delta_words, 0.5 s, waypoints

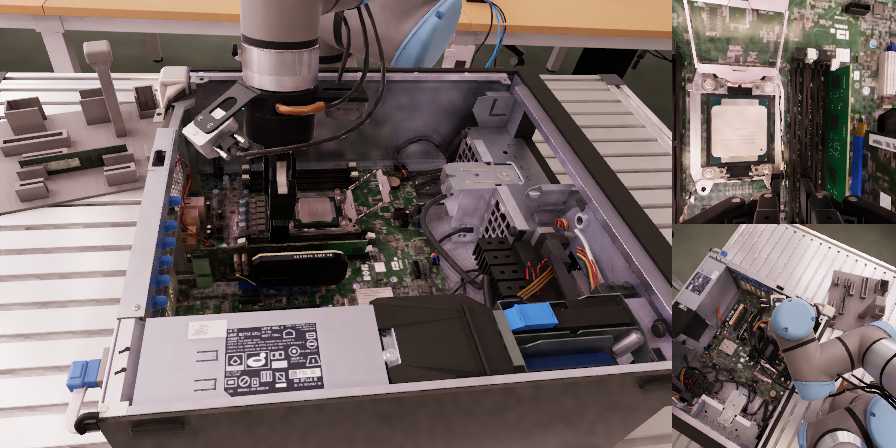R -39 432 413, -1 97 -22, 13 -22 -97, 19. Camera 474, 5 72 70, 100 -7 0

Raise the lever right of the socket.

R right 1 down 1 near 4
